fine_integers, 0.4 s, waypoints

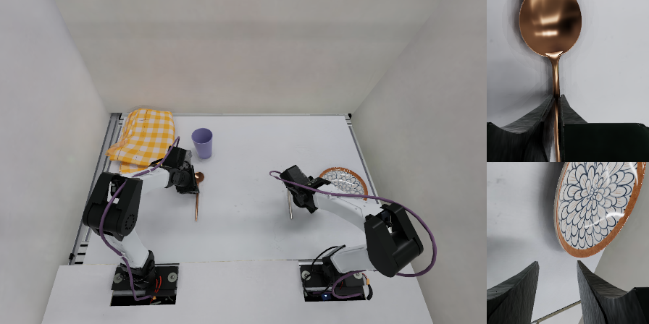R 241 -297 81, 49 -46 -74, 36 -66 65, 36. L 323 168 20, 41 -32 -86, 1 -93 36, 7. Camera -192 15 950, 57 -3 -82, -2 -100 2
24095,-29720,8119,23575,7038,4798,3611,32347,16790,1987,27244,1244,5744,653

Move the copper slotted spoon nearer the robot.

24660,-31158,6967,22294,7087,4495,3584,32537,16707,2057,27006,1214,5820,0
